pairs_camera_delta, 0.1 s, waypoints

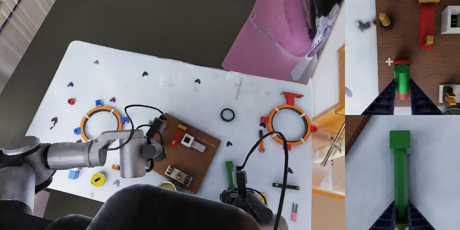R 228 282 856, -2 -10 99, 100 -5 1, 18. L -67 126 858, 16 7 98, 88 43 -17, 22. Camera 915, 0 -37 -93

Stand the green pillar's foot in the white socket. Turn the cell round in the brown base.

R: position x=+0 y=+0 z=+0 rotation rx=+0.5 ry=-0.5 rz=+0.0 grip=-18 | L: position x=+1 y=-1 z=+0 rotation rx=-0.3 ry=-0.4 rz=-3.7 grip=-22
